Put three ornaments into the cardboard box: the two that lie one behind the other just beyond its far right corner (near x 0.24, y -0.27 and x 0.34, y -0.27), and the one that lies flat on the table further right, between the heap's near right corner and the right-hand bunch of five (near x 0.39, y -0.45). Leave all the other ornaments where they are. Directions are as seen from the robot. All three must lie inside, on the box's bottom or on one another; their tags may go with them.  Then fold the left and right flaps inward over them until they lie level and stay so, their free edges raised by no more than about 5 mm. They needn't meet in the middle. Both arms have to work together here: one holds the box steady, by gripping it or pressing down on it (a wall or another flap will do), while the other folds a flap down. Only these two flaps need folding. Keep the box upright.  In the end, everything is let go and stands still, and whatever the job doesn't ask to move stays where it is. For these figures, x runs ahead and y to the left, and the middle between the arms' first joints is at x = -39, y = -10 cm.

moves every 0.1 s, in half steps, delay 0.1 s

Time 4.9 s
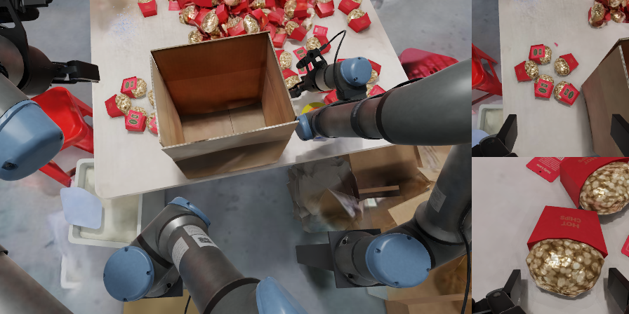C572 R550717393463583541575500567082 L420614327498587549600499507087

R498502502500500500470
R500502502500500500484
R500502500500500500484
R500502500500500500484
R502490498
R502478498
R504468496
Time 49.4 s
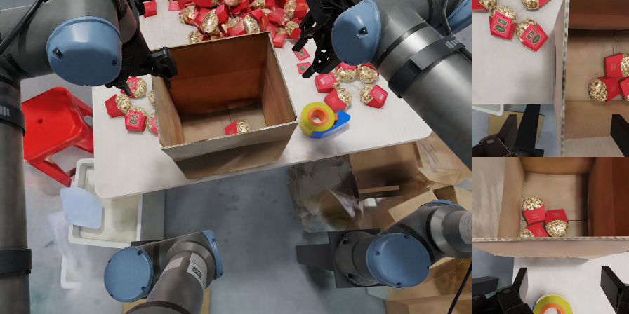C572 R536634351459591490476500597071 L451633332502600500598498520087

R500504500500500500460 L502510500500500500480
R500508500500500500460 L502520500500500500480
R498514500500500500460 L502530500500500500465
R496520498500500500460 L500530500500500500481
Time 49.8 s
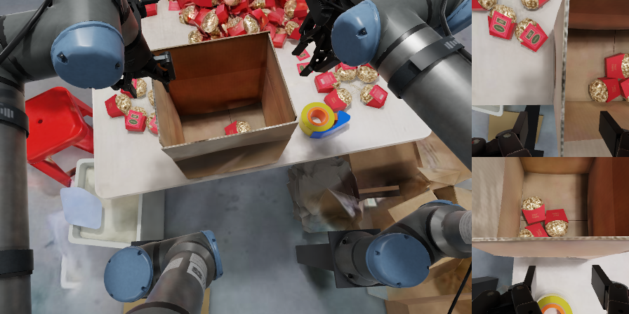C572 R536635352459591490476500597041 L451636332502600501598498520065

R494526497500500500460 L502530500500500500468
R492532497500500500470 L502528500500500500483
R492532497500500500484 L502524500500500500468
R492534497 L500520500500500500483
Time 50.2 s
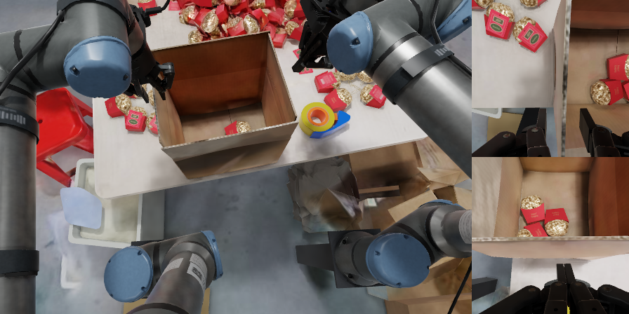C572 R535639351459591490476500597001 L451641332502600501598498520033

R488532497 L500512500500500500468
R486532497 L500508500500500500482
R483530494 L500502500500500500485
R483530494 L500502500500500500493
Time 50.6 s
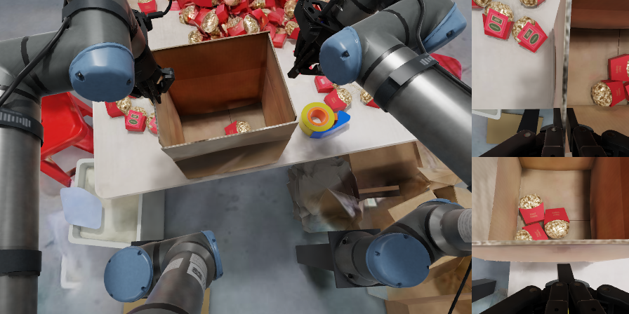C572 R533645351459591490476500597000 L451643333501600501598498520007

R479524494 L500500500500500500493
R475518493 L500502500500500500493
R471512491
R469510491
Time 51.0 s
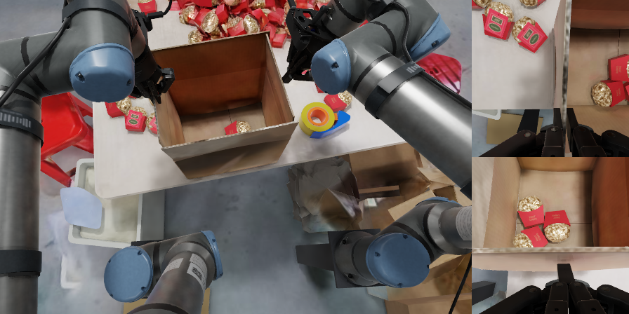C572 R529648350459591490476500597000 L451643333501600501598498520007

R469510491
R469512493
R471514491
R471514493
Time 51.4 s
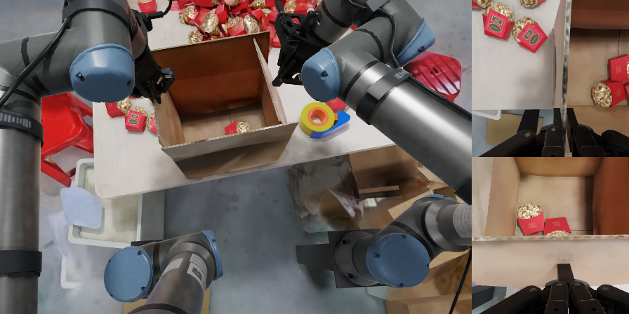C572 R524650349459591490476500597000 L451643333501600501598498520007

R473518491
R473520493
R475522491
R475522493
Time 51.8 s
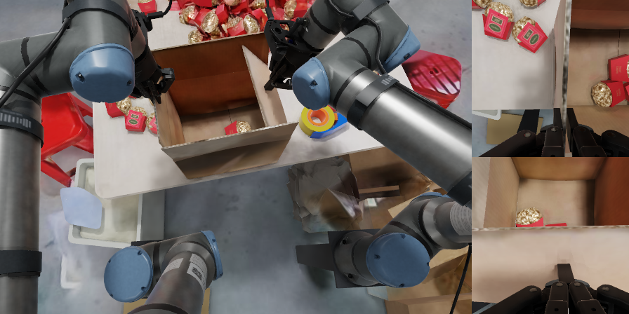C572 R518653347459591490476500597000 L451643333501600501598498520007

R479524494
R481528494
R481528494
R481528494
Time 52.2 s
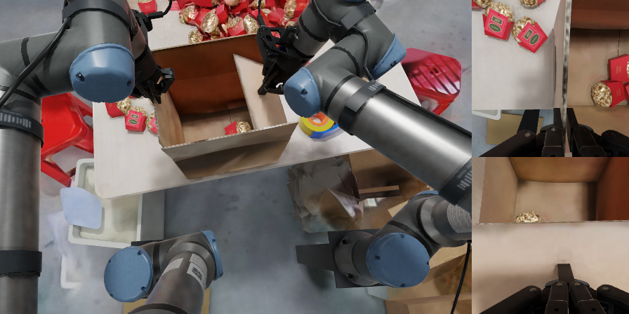C572 R515657346459591490476500597000 L451643333501600501598498520007

R483528494
R487532495
R490530495
R492526497
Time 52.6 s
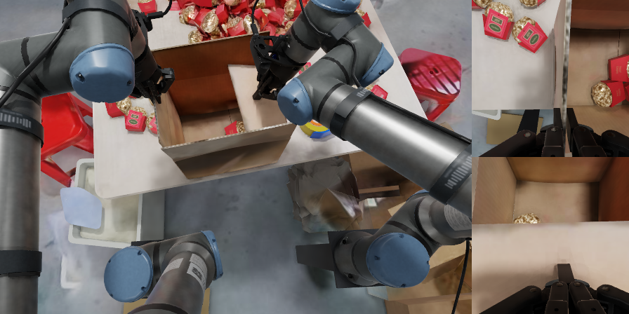C572 R512662346459591490476500597000 L451643333501600501598498520007

R494518497
R496516498
R498512498
R500510498
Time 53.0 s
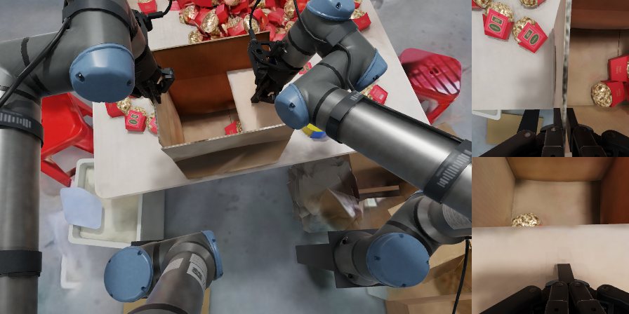C572 R511665345459591490476500597000 L451643333501600501598498520007

R500506498
R500506498
R500506498 L502500500498500498537
R500506498 L504500500498500498537
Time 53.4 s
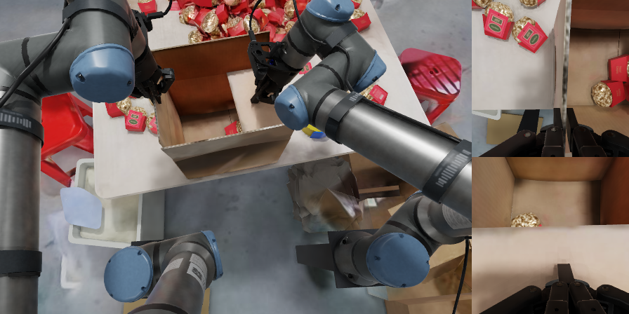C572 R511665345458590490476499597000 L451643333501600501598498520007

R500506498 L508498501498500500536
R500506498 L510496503500500500524
R500506498 L518494504500500500512
R500506498 L522494504
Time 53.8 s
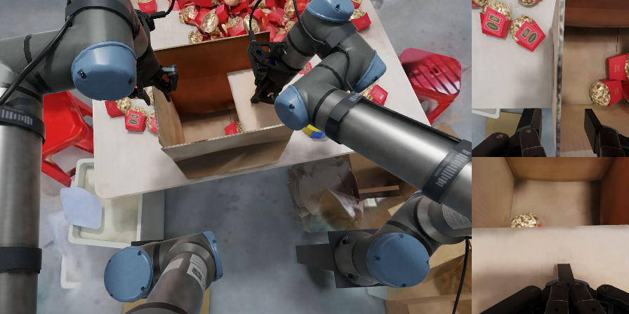C572 R511665346458590490476499597000 L453643333502600500598498520043

R500506498 L527494507
R500506498 L529496507502500498500
R500506498 L533496508502500496500
R500506498 L531496507503500494500
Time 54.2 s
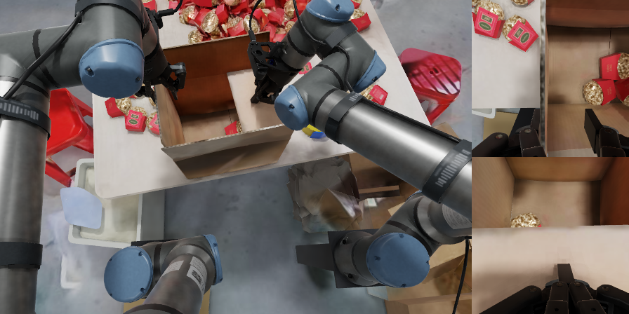C572 R511665346458590490476499597000 L457642334503600500598497520043

R500506498 L531500507501500494500
R500506498 L531502507501500494500
R500506498 L533504510501500494500
R500504498 L531502507
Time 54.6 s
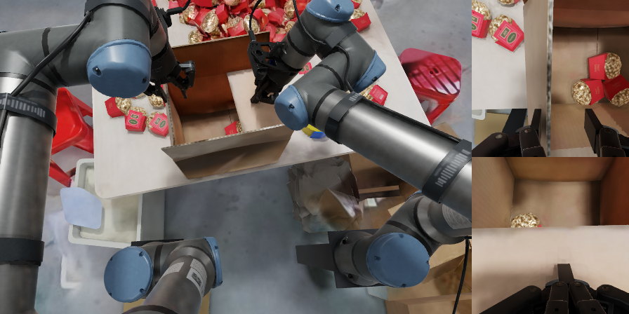C572 R511665346458590490476499597000 L463643335506600501598494520043

R500504498 L529506509503500494500
R500506498 L529508507503500494500
R500506498 L529514507503500494500
R500506498 L530512505500500496500
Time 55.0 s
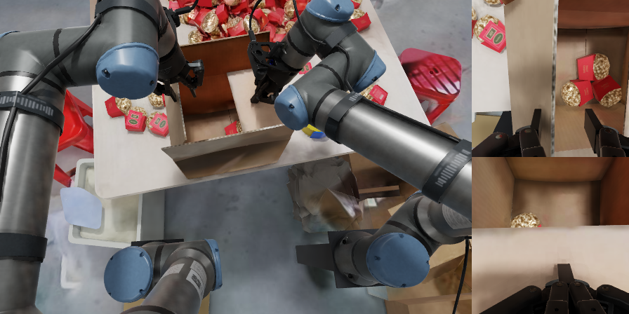C572 R511665346458590490476499597000 L468644336510599502598490520043

R500506498 L527514507501500494500
R500506498 L525516507501500494500
R500506498 L525520507503500494500
R500504498 L526520505501500494500
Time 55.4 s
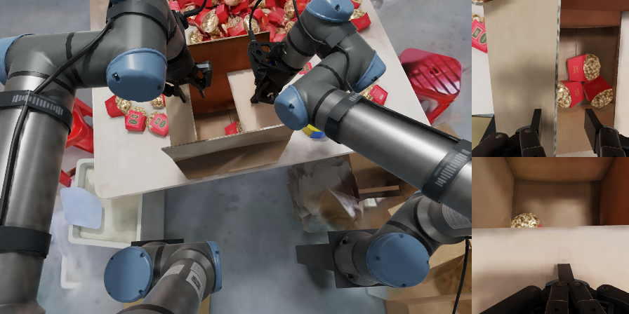C572 R511666346458590490476499597000 L473647337513599502597487520043

R500504498 L524522505
R500504498 L522522504501500494500
R500506496 L520526504
R500506496 L520526504503500494500
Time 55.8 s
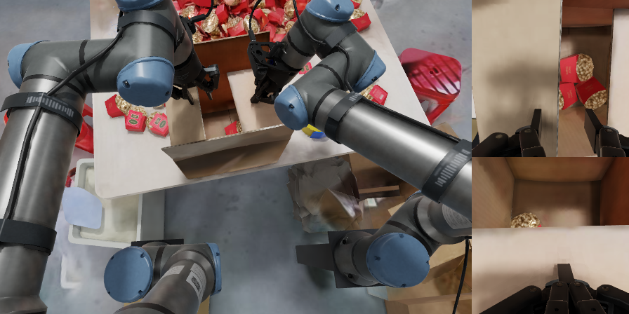C572 R511665346458590490476499597000 L477651338516599503597484519043

R500506498 L518526504501500494500
R500504498 L516528504501500494500
R500504498 L514528503501500494500
R502504496 L512528503
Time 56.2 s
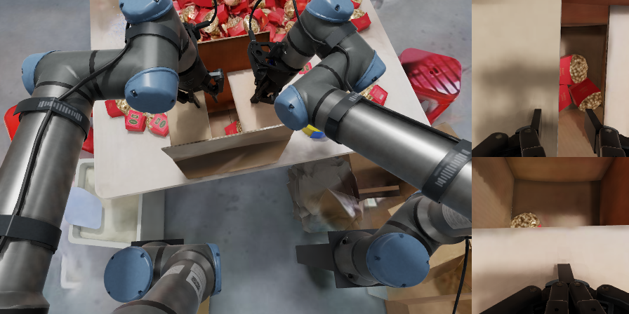C572 R511665346458590490476499597000 L481656338520598504596480519043

R502506496 L508518503500500496500
R500506498 L504518502500498496500
R500506498 L504516502
R500506498 L504520502502500496500
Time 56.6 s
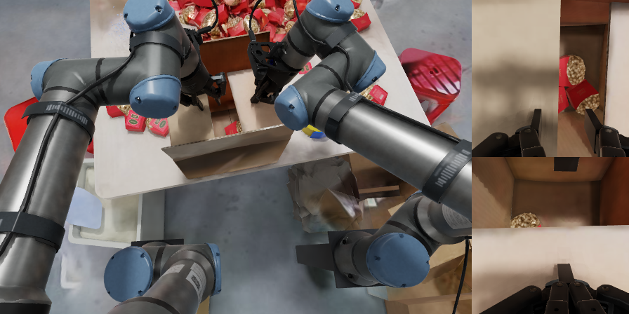C572 R511666346458590490476499597000 L482659339522597504595477520043

R502504496 L504518502
R502504496 L504518500500500496500
R502504496 L502514500
R500506498 L500512500
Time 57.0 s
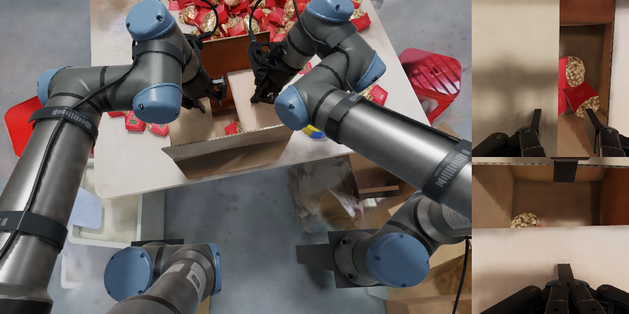C572 R511665346458590490476499597000 L483663339524597505595476519043

R500506498 L500510502500500498500
R500506498 L500508502
R502504496 L500508502
R502504496 L500504500
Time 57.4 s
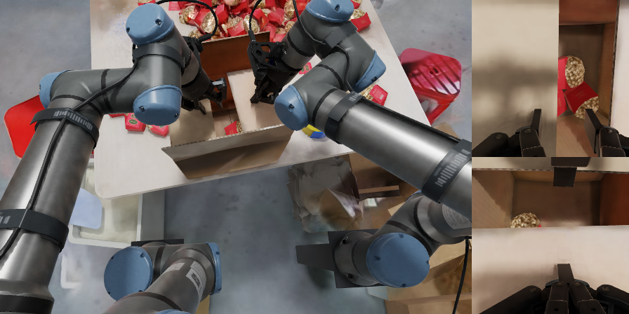C572 R511666346458590490476499597000 L483665339525597505595474520043

R502506496 L500502500
R500506498 L498502500
R500506498
R500498498 L500496500
R500492498 L500488500
R502482498 L500478500
R500474498 L500470502
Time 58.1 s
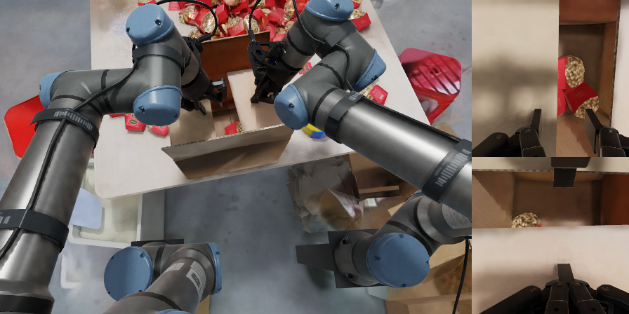C572 R511665345459591490476500597000 L483664339525597505595474520043

R500478498 L500478502
R500490500 L500488502
hold
hold
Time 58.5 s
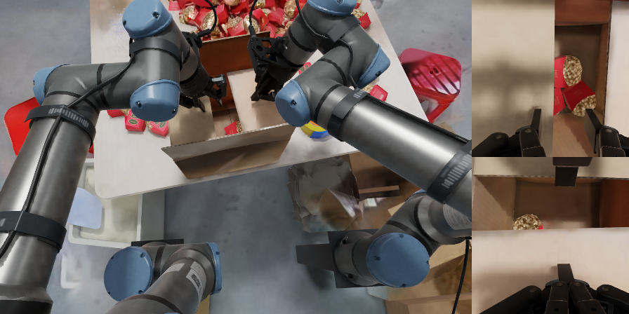C572 R511662345459591490476500597000 L483661339525597505595474520043

hold
R502488500500500500540 L496486500502500500540
R504476500500500500540 L494476499502500500540
R506466501500500500540 L492466499500500500540
R508466501500500500540 L492466499500500500529
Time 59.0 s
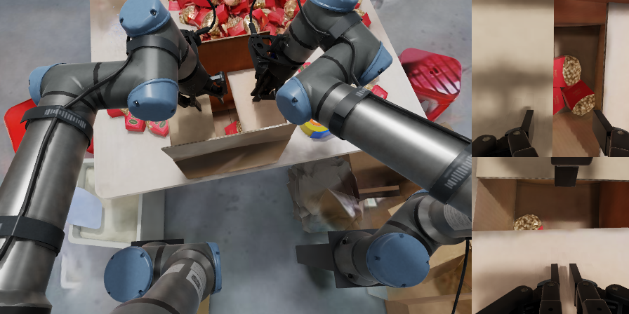C572 R511660345459591490476500597018 L483659339525597505595474519064

R508466501500500500540 L492466499500500500517
R508466501500500500540 L492468499500500500505
R506466501500500500539 L492468499
R506466503500500500527 L492468499
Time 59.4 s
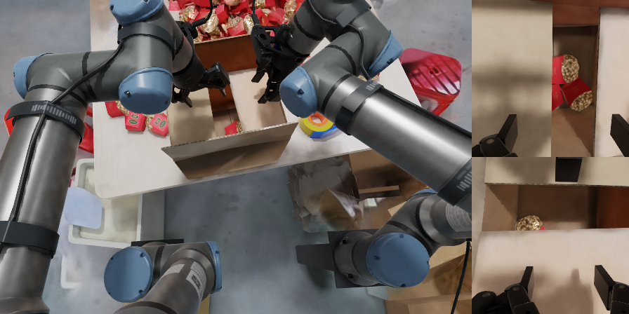C572 R513654346459591490476500597066 L481653339525597505595474519087

R506466503500500500515 L492466499
R508466503 L492466501
R508468501 L492466499
R508468501 L492468499
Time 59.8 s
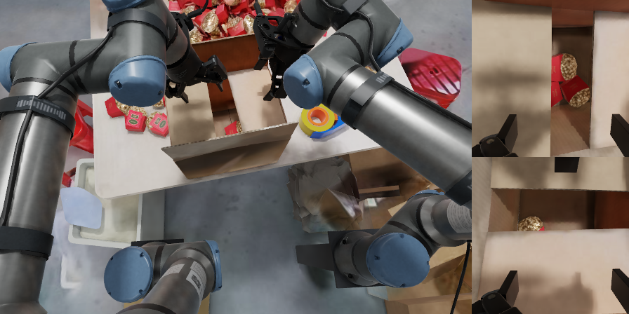C572 R514648346459591490476500597087 L480647338525597505595474520087

R506468501 L492468499
R506466501 L492468499
R506466501 L492466499
R508466501 L494466499
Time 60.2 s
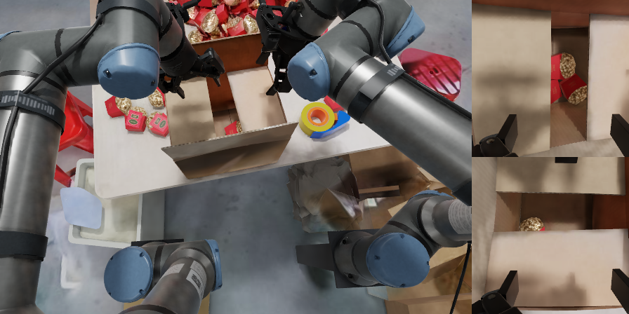C572 R515642346459591490476500597087 L479641338525597505595475520087

R506478501 L496478502
R502490500 L498492500
hold
hold
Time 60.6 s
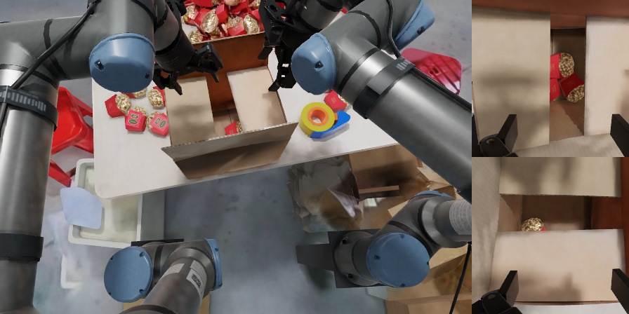C572 R516639346459591490476500597087 L478638338525597505595475519087

hold
hold
hold
hold
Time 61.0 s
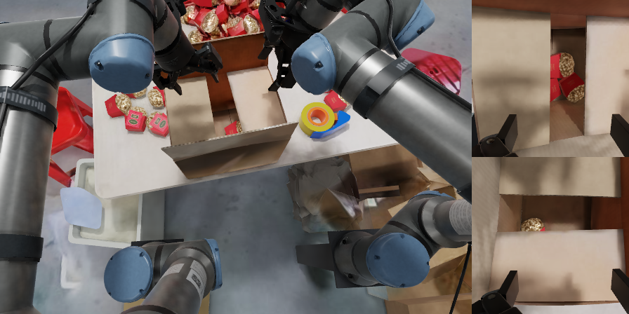C572 R516639347459591490476500597087 L478638338525597505595474520087

hold
hold
hold
hold
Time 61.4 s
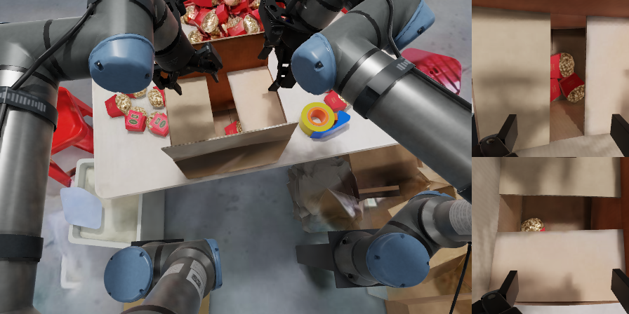C572 R516639346459591490476500597087 L478638338525597505595474520087

hold
hold
hold
hold
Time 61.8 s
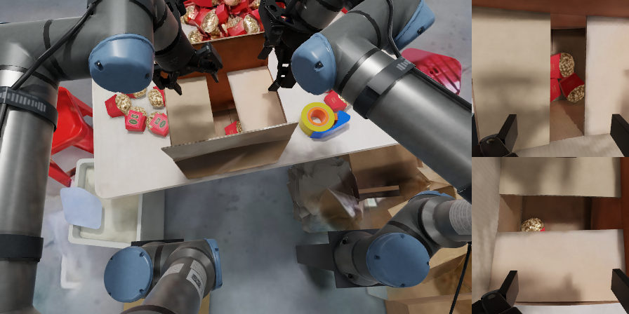C572 R516639346459591490476500597087 L478638338525597505595474520087

done
